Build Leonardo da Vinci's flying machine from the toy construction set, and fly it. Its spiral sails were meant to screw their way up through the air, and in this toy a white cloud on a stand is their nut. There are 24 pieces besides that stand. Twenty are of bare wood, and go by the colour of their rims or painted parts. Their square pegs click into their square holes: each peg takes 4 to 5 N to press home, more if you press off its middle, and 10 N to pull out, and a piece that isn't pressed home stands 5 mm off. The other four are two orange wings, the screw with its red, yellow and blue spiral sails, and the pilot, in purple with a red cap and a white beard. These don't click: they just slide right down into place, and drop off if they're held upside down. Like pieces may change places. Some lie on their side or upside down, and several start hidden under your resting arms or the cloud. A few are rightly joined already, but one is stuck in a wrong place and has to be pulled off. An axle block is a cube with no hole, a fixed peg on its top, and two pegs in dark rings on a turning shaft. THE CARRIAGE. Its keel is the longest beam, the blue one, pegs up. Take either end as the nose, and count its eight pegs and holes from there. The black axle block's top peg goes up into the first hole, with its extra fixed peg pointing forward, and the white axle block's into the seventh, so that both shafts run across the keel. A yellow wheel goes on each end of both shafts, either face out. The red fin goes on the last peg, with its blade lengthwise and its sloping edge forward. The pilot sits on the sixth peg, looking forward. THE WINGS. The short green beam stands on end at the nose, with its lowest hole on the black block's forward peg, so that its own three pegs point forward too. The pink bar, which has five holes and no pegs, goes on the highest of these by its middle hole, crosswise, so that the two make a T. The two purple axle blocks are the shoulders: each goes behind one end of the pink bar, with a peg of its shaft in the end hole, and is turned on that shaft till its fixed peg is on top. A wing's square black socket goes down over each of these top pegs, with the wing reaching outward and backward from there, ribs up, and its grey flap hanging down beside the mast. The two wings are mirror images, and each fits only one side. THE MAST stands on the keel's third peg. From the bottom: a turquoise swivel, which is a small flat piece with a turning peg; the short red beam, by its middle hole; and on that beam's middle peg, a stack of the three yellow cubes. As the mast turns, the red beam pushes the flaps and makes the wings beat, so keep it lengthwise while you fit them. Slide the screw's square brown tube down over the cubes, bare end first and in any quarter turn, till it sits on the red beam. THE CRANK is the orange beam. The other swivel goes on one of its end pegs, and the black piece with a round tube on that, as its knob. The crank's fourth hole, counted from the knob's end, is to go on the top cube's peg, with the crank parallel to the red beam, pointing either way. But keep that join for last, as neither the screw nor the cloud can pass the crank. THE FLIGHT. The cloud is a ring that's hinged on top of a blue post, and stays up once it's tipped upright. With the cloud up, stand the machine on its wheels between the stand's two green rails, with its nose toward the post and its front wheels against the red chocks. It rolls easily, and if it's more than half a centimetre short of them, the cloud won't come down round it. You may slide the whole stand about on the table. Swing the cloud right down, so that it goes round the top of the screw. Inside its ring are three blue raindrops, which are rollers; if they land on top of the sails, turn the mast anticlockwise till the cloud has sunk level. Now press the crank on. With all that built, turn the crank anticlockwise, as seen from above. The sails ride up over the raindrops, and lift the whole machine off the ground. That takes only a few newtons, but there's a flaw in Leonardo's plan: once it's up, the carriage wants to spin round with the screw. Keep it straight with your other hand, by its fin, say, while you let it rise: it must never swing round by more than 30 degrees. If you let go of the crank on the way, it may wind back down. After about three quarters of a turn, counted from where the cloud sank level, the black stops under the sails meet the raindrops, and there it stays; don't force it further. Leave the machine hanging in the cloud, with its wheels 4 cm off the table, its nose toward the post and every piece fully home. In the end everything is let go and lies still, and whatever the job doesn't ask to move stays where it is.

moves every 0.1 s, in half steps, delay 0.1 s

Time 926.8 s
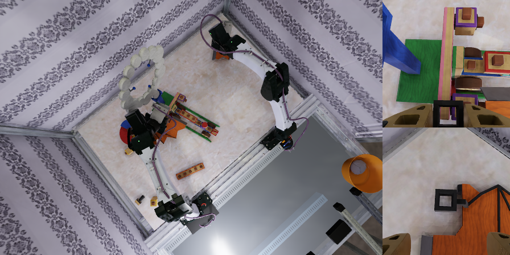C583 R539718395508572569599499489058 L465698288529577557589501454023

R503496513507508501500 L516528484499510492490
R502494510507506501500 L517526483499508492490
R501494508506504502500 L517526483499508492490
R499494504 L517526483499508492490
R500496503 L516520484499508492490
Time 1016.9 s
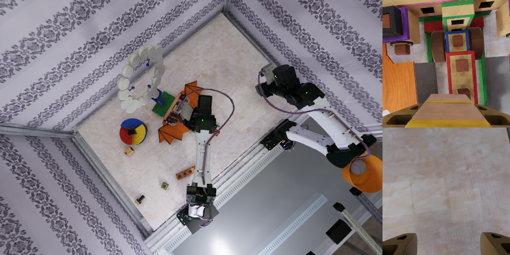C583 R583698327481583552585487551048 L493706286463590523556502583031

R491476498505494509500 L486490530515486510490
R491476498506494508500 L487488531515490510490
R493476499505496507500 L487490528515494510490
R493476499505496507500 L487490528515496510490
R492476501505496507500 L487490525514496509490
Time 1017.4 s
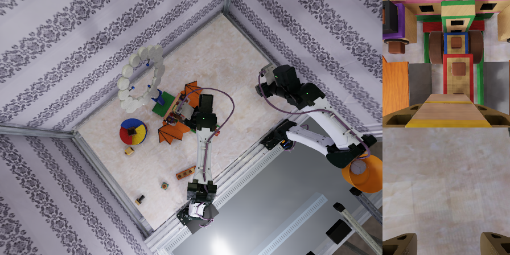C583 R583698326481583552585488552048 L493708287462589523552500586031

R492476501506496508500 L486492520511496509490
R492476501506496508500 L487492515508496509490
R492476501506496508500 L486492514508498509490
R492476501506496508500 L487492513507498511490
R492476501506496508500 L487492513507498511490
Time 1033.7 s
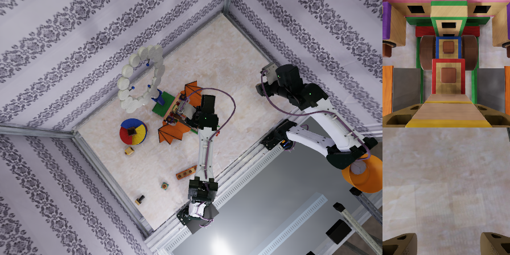C583 R582695326477582553584489553048 L493711289457587526550499587031

L515506520507502495490
L503504513504500498490
L489504507500498503490
L488504505
L499506507500500500490
L510508506500502497490
L515510507500502494490
L513512506500502494490
L510512501497502495490
L507514495495502496490
L503514490491502498490
L503516490491500498490
L504514493493500496490
L502514491493500496490
L504514493493502496490
L504514493493502496490
L504514493493502496490
L502514491493500496490
L504514493493502496490
L504514493493502496490
L505514491493502496490
L505514491493502496490
L504514493493502496490
L504514493493500496490
L504514493493500496490
L505514491493502496490
L504514493493502496490
L504514493493502496490
L504514493493502496490
L505514491493502496490
L505514491493500496490
L504514493494500498490
L504514493494500498490
L504514493494500498490
L504514493494500498490
L502514491494500498490
L502514491494500498490
L503526487488502495490
L505538481484502491490
L510556472476502491490
L515574463471504488490
L516580456468504489490
L517588452465504486490
L517588452465502486490
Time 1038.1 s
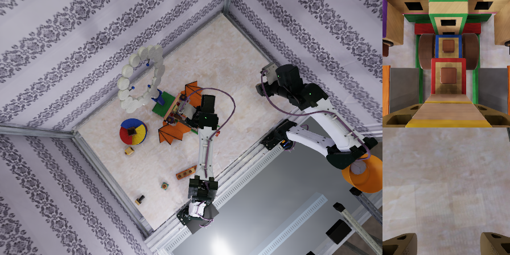C583 R582695326477582553584489553048 L493712289458587525550500587031

L517588452465504486490
L513562466476502491490
L507536480485502496490
L502516491494502498490
L499496502502500501490
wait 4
L503500500501490498490
L506500500501478498490
L503500500500466497490
L501500498498460499490
L503500497500458500490
L504500495502456501490
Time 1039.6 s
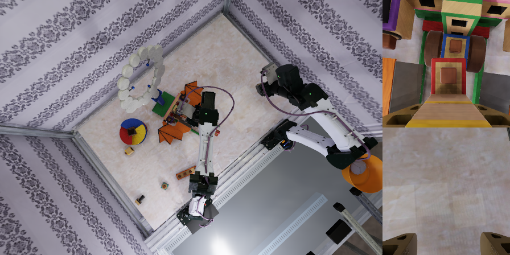C583 R582695326477582553584489553048 L493712289456588517537500593031

L504500495502456501490
L504500495502454501490
L504500495503466500490
L504500495504480501490
L505500497504490501490
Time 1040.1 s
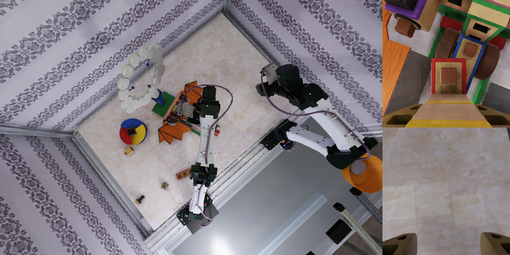C583 R582695326477582553584489553048 L493712289453588506512500599031

L504500498
L506500500
L506500500
L506500500
L506500500
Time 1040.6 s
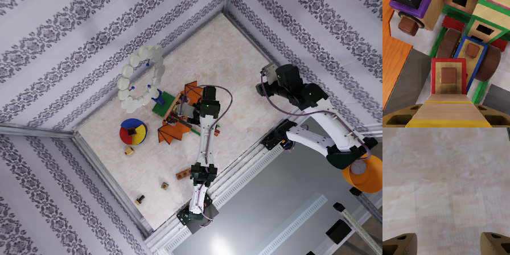C583 R582695326477582553584489553048 L493712289453588506510499599031

L506500500
L506500500
L504500498
L504500498
hold
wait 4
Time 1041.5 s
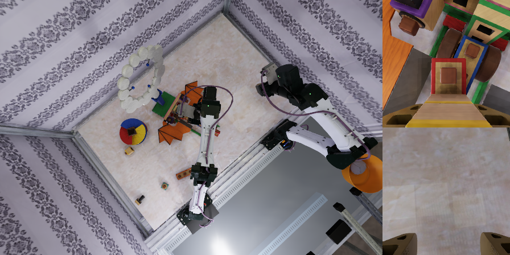C583 R582695326477582553584489553048 L493712288452588505510499600031

hold
hold
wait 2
L499500502500500500535
L499500502500500500535
L499498502500500500530
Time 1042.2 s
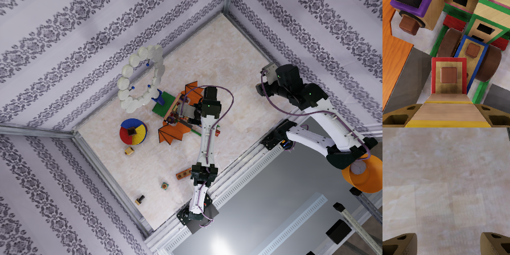C583 R582695326477582553584489553048 L493713288452588505510500599050

L497498503
L497496503
L497496503
L497496503
L476486504
L455478507
L428456505503498500500
L407434502
L408408473509496492500
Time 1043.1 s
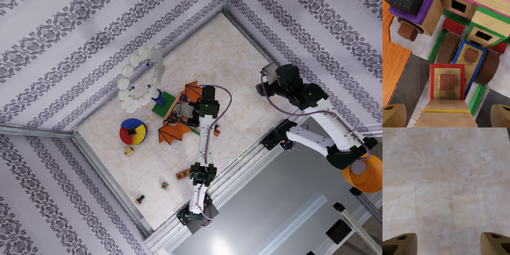C583 R582695326477582553584489553048 L490711289453588506509498600065

L425394443512498486500
L440382416512496479500
L445350425528494479500
L456372453527496486500
L455404451520494488500
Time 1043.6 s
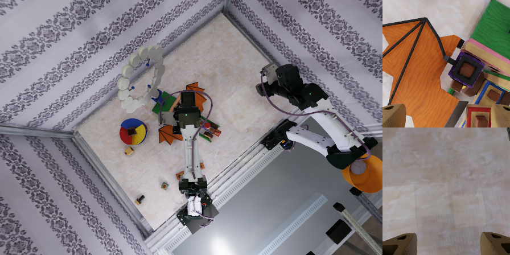C583 R582695326477582553584489553048 L475694276462592507500492600065

L458436447512494486500
L453442435507492485500
L458440447511494491500
L453430445515492492500
L452432439515490492500
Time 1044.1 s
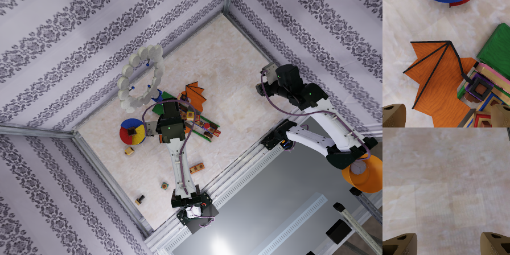C583 R582695326477582553584489553048 L468690269469595506492491599065

L443436431515486489500
L453444445512490492500
L453450445512490492500
L451458443512488492500
L442460436512484489500
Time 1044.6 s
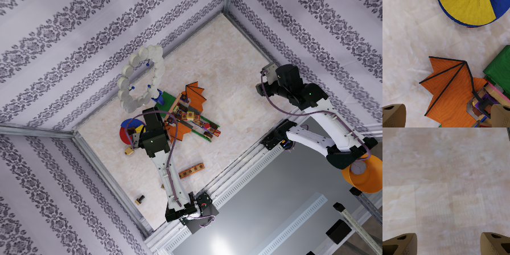C583 R582695326477582553584489553048 L458686260475597506480489597065

L450456448512488495500
L450462450514488493500
L452470449514488493500
L441476443516484490500
L449470455514488496500
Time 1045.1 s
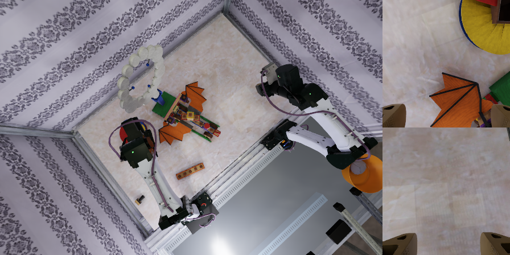C583 R582695326477582553584489553048 L447688250483598503466491594065

L447476466518488497500
L447484473518488497500
L436496470519486495500
L444490477517488499500
L440504484517490499500
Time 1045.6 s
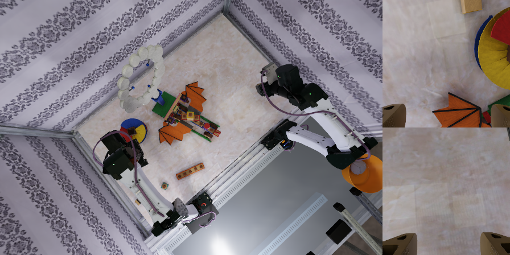C583 R582695326477582553584489553048 L435691240490599504450492586065

L440518494517492496500
L429536495516490490500
L439530495512494495500
L439536501514496493500
L441534508515498494500
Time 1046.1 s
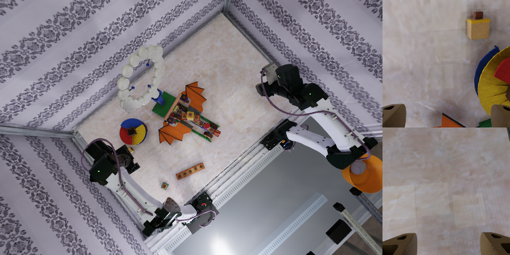C583 R582695326477582553584489553048 L427697237497600506442494581065

L433546509518496491500
L440530507515496497500
L440528512517498499500
L442526522518500497500
L437538525519500495500
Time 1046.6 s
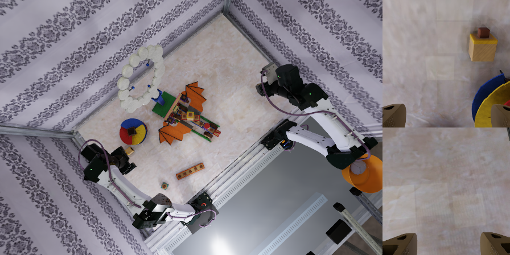C583 R582695326477582553584489553048 L419710237507599508438498578065

L445532516517500496500
L454528514515500494500
L458514519515502497500
L461510522515502497500
L471512512512502495500
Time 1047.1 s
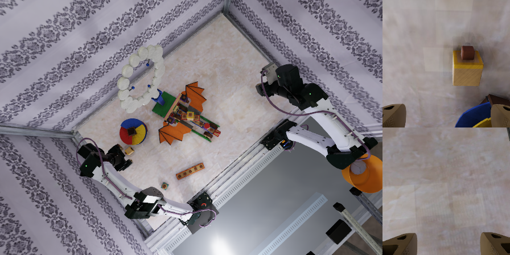C583 R582695326477582553584489553048 L412719240513598512436499577065

L479506503509502495500
L484500500507502495500
L484496500507502495500
L486496498507502495500
L490500497505502494500
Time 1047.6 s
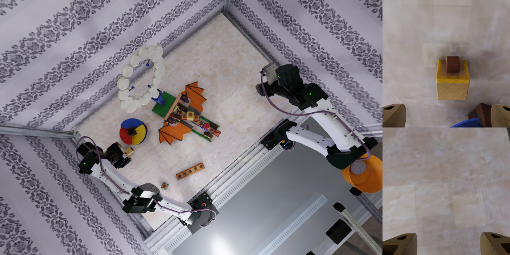C583 R582695326477582553584489553048 L410724242516598514436500576066

L490500494505502494500
L487500497505502494500
L488494495507502495500
L492488494507502498500
L495484491505502497500
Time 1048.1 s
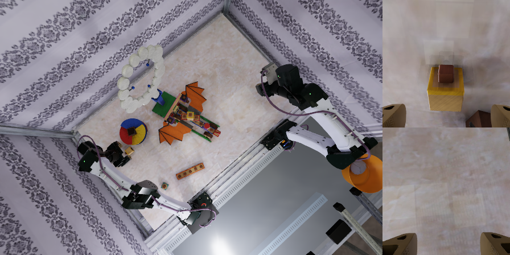C583 R582695326477582553584489553048 L409727243519597514435502576066

L495484491
L494482492
L494484492506502500500
L491484492506502500500
L492486491506502500500
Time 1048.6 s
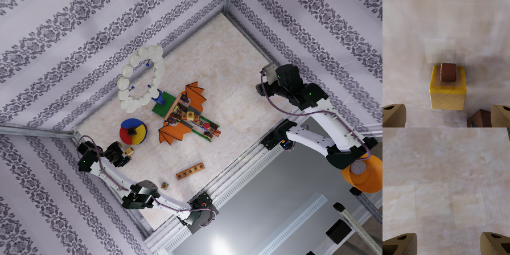C583 R582695326477582553584489553048 L409727243520597514436502576066

L491486492504502501500
L491486492504502501500
L491486492506502500500
L491486492506502500500
L491486492504502501500
L491486492506502502500
L491486492506502502500
L491486492504502501500
L488482495506502502500
L487480494507502504500
L487482494507502504500
L488482495506502502500
L488482495506502502500
L487482494507502504500
L487482494506502502500
L490482494506502502500
L490482494506502502500
L490482494506502502500
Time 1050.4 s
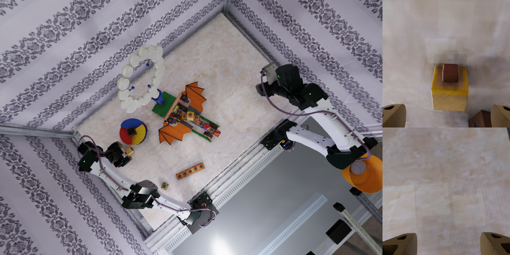C583 R582695326477582553584489553048 L410727243521597514436503576066

L490484494506502502500
L494502498507502504500
L497516500507504504500
L496516505509504505500
L483492517515504513500
L478480523517504517500
L480476520517502514500
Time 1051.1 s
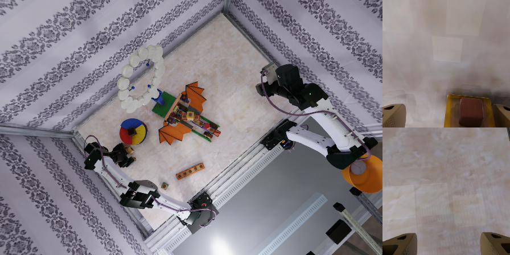C583 R582695326477582553584489553048 L412737241526596511436508576066

L480480520515502513500
L482480519514502512500
L483486517514502512500
L485490518511502512500
L485496518511502512500
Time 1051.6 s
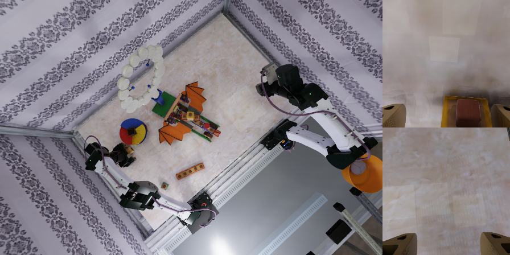C583 R582695326477582553584489553048 L412737241524596513436506576066

L486496520511504509500
L485496518511504509500
L486496517511504509500
L486496517509502508500
L486496517509502508500
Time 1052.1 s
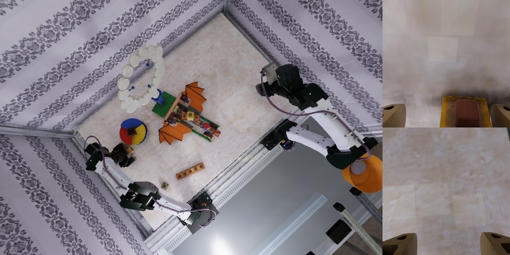C583 R582695326477582553584489553048 L412737241523596514436505576066

L486496517509502508500
L486496517509504508500
L487496515509504508500
L487496515509504508500
L487496515509502508500
L487496515509502508500
L487496515509502508500
L487496515509504508500
L487494515509504508500
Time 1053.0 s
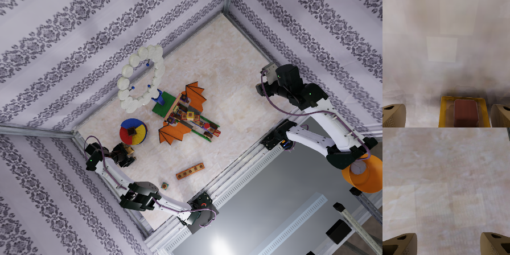C583 R582695326477582553584489553048 L412737242523596514436504576066

L487496515508504506500
L487496515506502508500
L487494515506502508500
L488494514506502508500
L488494514506504508500
L486478501505500504500
L486460488500498500500
L479430485
L476406482
L485418487503502503500
L499442489503506503500
L510472485500506497500
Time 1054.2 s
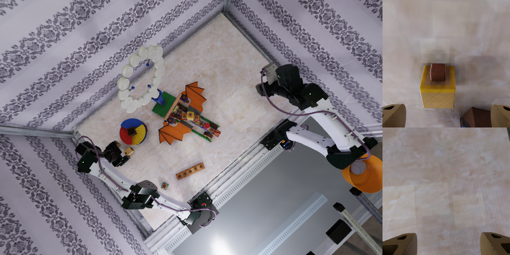C583 R582695326477582553584489553048 L408726244519597517435499576066

L503474490503506500500
L501474490
L498474493503504503500
L498476493503504503500
L498476493503504503500
L498476493503504503500
L498476493503504503500
L498476493503504503500
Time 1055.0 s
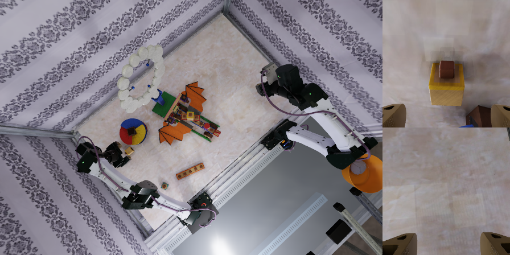C583 R582695326477582553584489553048 L409726243521597516436501577066

L497476495
L494476495
L491476498505500504500
L490478499505500504500
L490480499505500504500
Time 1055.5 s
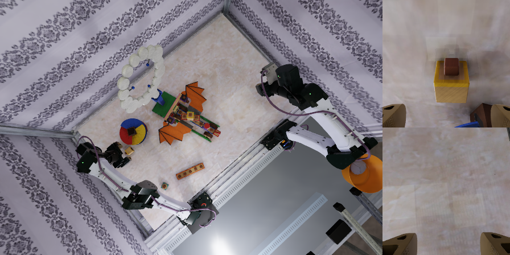C583 R582695326477582553584489553048 L410725242522596515437502578066

L493486496
L497492495
L497492495
L497492495
L497492495
L497492495
L497492495
L497492495
L497492495
L497492495
L497492495
L497492495
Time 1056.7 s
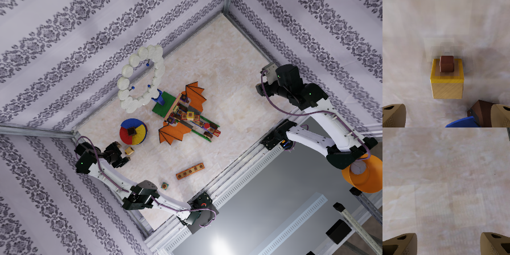C583 R582695326477582553584489553048 L409724243520597516438500578066

L498492496
L500492497
L504510501
L507524504
L506528508503498503500
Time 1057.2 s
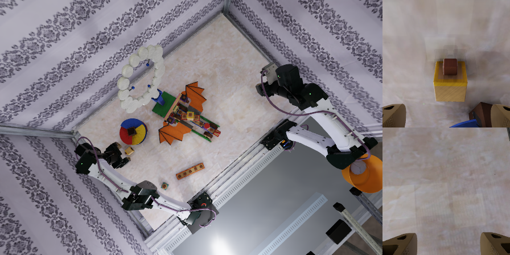C583 R582695326477582553584489553048 L411727241525596513438505578066

L492516519507498511500
L484500528510498516500
L483492530511498517500
L485492527511498515500
L488488524510498513500
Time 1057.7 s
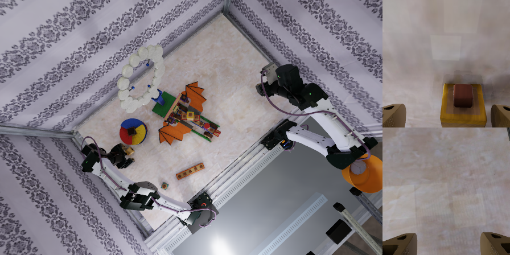C583 R582695326477582553584489553048 L412733240525596513438506578066

L489490525508496512500
L492492525508496512500
L494494526508496512500
L494490526508498512500
L490482528508498512500
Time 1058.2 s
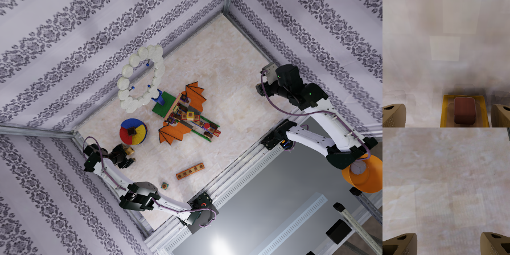C583 R582695326477582553584489553048 L412736240525596513438505578066

L489478525508498512500
L489478525507496511500
L491478524507496511500
L491476524507496511500
L491476524508498509500
L491478524508498509500
L491478524507498511500
L491476524507498511500
L491476524508498509500
L491478524508498509500
L491478524507498511500
L491478524507498511500
L491478524508498509500
L491478524508498509500
L491476524508498509500
L491478524507498511500
L491476524507498511500
L491478524508498509500
L491478524508498509500
L491478524507498511500
L491476524507498511500
L491478524508498509500
L491478524508498509500
L491478524507498511500
L491478524507498511500
L491478524508498509500
L491476524507498511500
L491478524507498511500
L491478524508498509500
L491476524508498509500
L491478524507498511500
L491478524507498511500
L491478524508498509500
L491478524508498509500
L491478524507498511500
L491478524507498511500
L491478524508498509500
L491478524508498509500
L491478524507498511500
L491478524507498511500
L491478524508498509500
L491478524508498509500
L491478524507498511500
L491478524507498511500
L491478524508498509500
L491478524508498509500
L491478524507498511500
L491478524507498511500
L491478524508498509500
L491478524508498509500
L491478524507498511500
L491478524507498511500
L491478524508498509500
L491478524508498509500
L491478524507498511500
L491478524507498511500
L491478524508498509500
L491478524508498509500
L491478524507498511500
L491478524507498511500
L491478524508498509500
L491478524508498509500
L491478524507498511500
L491478524507498511500
L489470509503498505500
L490464494500500500500
L482440493
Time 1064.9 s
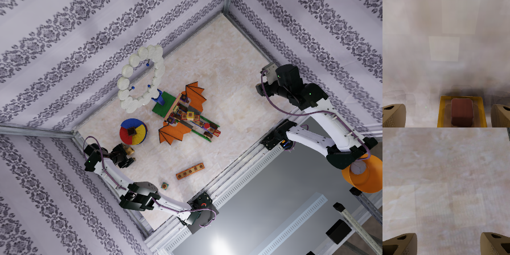C583 R582695326477582553584489553048 L411735241524596514438504578066

L483432489
L492464491498498499500
L511502491495498493500
L529526490493498489500
L516514503
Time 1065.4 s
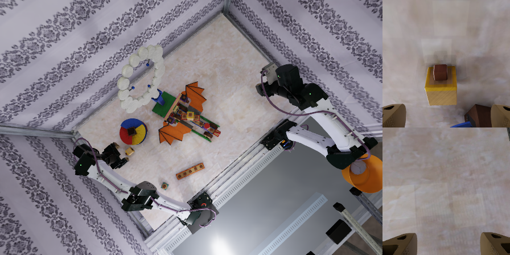C583 R582695326477582553584489553048 L408726241522596515437502578066

L503498513
L488478521508498512500
L486476520508498512500
L486476520508498512500
L487476518508498512500
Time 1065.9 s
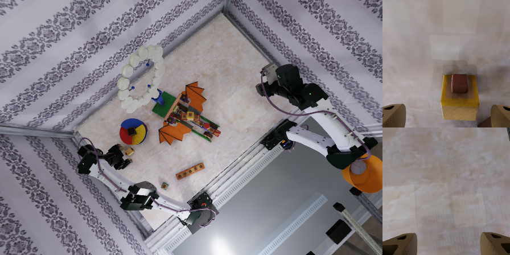C583 R582695326477582553584489553048 L410729239525596513437506578066

L487476518508498512500
L487476518508498512500
L489476519507498511500
L490476518507498511500
L490478515505498509500
L490480515506498508500
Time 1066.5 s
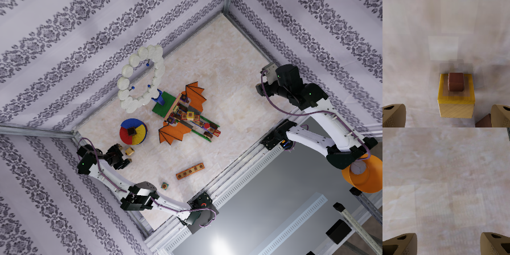C583 R582695326477582553584489553048 L409728240524596514437504578066

L491482514506498508500
L491482514506498508500
L491482514506498508500
L493484512505498507500
L494484513505498507500
L494488510503498505500
L495490512503498505500
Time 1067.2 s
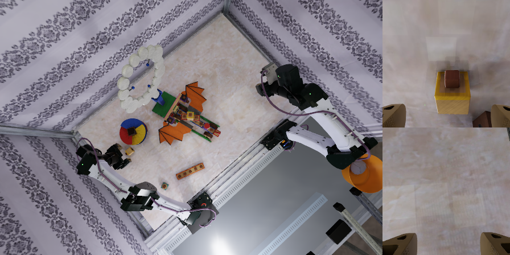C583 R582695326477582553584489553048 L409727240522596515437502578066

L497490510503498505500
L497490510503498505500
L497490510
L497492510
L498494509
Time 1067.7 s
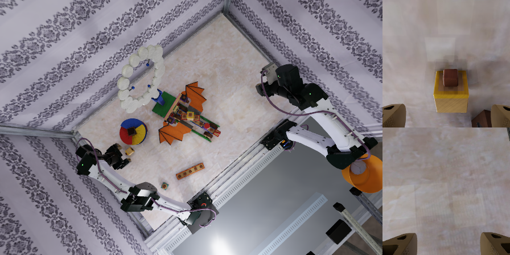C583 R582695326477582553584489553048 L409727240521596516437501578066

L498494509
L498492509
L498492509
L498492509
L504508511503494503500
L508522515503492503500
L510526516503492503500
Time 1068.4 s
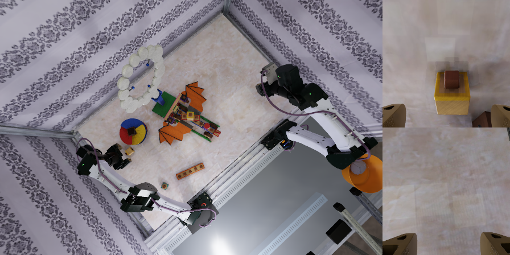C583 R582695326477582553584489553048 L410729239522596515436503577066

L502524525506494505500
L498520527506494508500
L497516526506496508500
L498510522505496507500
L493504520506498505500
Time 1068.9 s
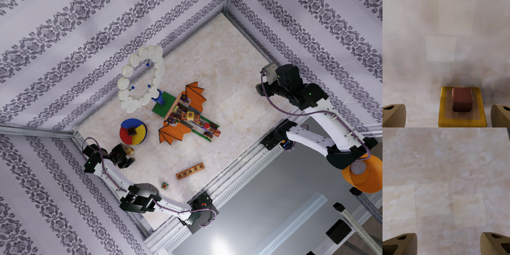C583 R582695326477582553584489553048 L412735241522596515435502576066

L496504517505498504500
L499508517505498504500
L501512517
L504512514
L501502517
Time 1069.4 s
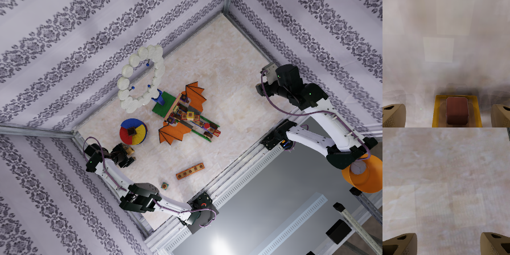C583 R582695326477582553584489553048 L411737241521596516435502576066

L500496516
L498494514
L501494514
L501494514
L500496513
L500494513
L500494513
L500494513
L503494513
L501494514
L501494511
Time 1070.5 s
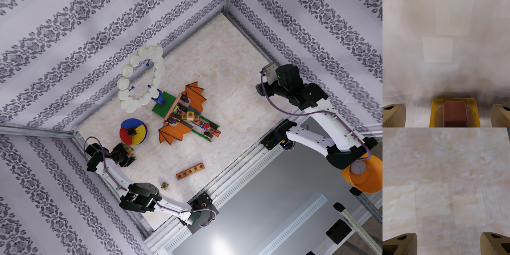C583 R582695326477582553584489553048 L411737242520596517435501576066

L501496508
L499496507
L499496507
L499494507
L499494507
L499494507
L499494507
L499494507
L499494507
L500496506
L500496506
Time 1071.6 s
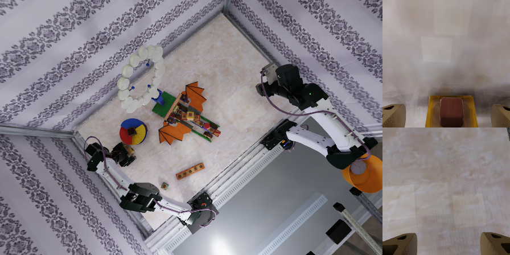C583 R582695326477582553584489553048 L411737243520596517434500575066

hold
hold
hold
hold
L501502498498500499460
L501504498498500499460
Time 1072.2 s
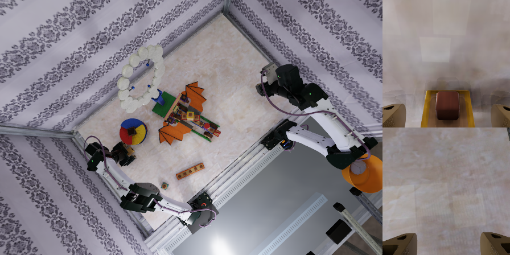C583 R582695326477582553584489553048 L411736244519596518434499575056

L501504498500500500460
L501504498498500499469
L501504498498500499470
L501502498498500499470
L500484497
